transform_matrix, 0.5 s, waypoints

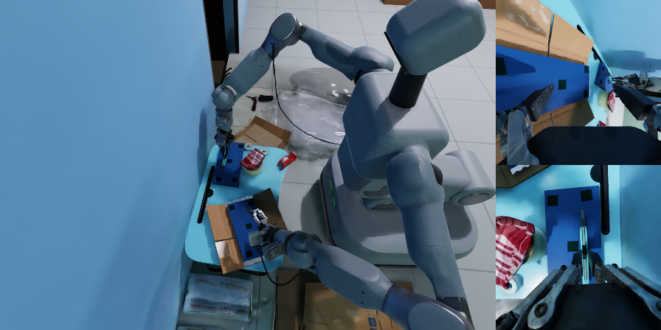R 550 -170 42, 3 34 -94, 99 -12 -1, 12. L 432 189 98, 56 -55 -62, 21 -63 74, 101. Camera 433 573 1082, 0 -55 -83, -100 -1 0
right matrix: 0.111 0.993 0.033 0.550 0.933 -0.115 0.341 -0.170 0.342 -0.007 -0.940 0.042; gripper: 0.012
left matrix: 0.802 0.210 0.560 0.432 0.547 -0.635 -0.546 0.189 0.241 0.744 -0.623 0.098; gripper: 0.101

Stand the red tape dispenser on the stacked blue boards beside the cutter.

right matrix: 0.108 0.994 0.034 0.555 0.933 -0.113 0.342 -0.170 0.344 -0.005 -0.939 0.035; gripper: 0.026
left matrix: 0.802 0.209 0.560 0.432 0.547 -0.634 -0.546 0.189 0.241 0.744 -0.623 0.098
